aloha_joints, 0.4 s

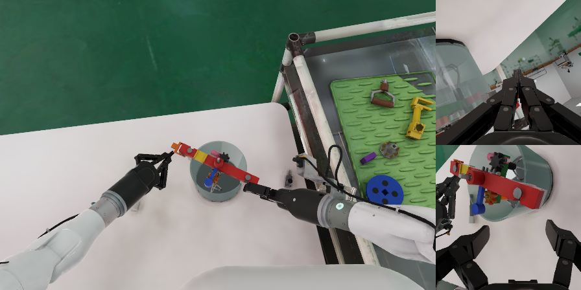R joints 101 -47 -127 77 -3 -14 59, 483 -92 167, 38 58 -72, -10 -75 -66, 70. L joints -69 57 100 -48 -62 21 -73, 607 139 107, 74 -44 -51, 66 61 43, 0. Camera 235 -3 1037, 40 1 -92, 2 -100 0
[-1.198, 0.997, 1.742, -0.837, -1.080, 0.365, -1.273, 0.00, 1.764, -0.815, -2.210, 1.336, -0.051, -0.245, 1.028, 0.72]

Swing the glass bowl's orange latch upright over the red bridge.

[-1.218, 1.035, 1.787, -0.771, -1.057, 0.395, -1.335, 0.00, 1.764, -0.815, -2.210, 1.336, -0.051, -0.245, 1.028, 0.72]
